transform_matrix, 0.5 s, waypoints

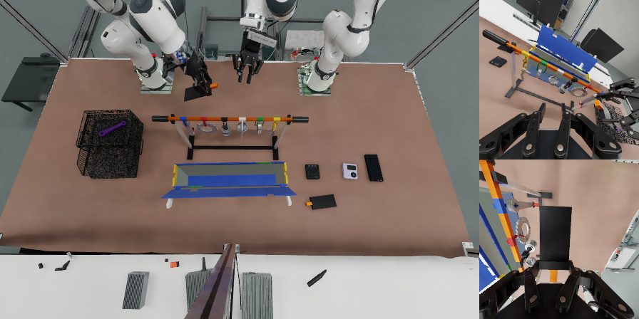R 336 -101 383, 0 36 -93, -100 -3 -2, 67. L 288 43 371, 72 -18 -67, 18 -88 43, 39. Camera 868 27 1050, -31 0 -95, -1 100 0
right matrix: 0.038 -0.999 0.005 0.336 -0.932 -0.034 0.361 -0.101 -0.361 -0.018 -0.932 0.383; gripper: 0.067
left matrix: 0.673 0.182 0.717 0.288 0.432 -0.883 -0.182 0.043 0.600 0.432 -0.673 0.371; gripper: 0.039

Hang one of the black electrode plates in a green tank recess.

right matrix: 0.017 -1.000 0.005 0.267 -0.837 -0.012 0.546 -0.080 -0.546 -0.014 -0.838 0.336; gripper: 0.027
left matrix: 0.704 0.308 0.640 0.285 0.570 -0.782 -0.251 0.041 0.423 0.542 -0.726 0.377
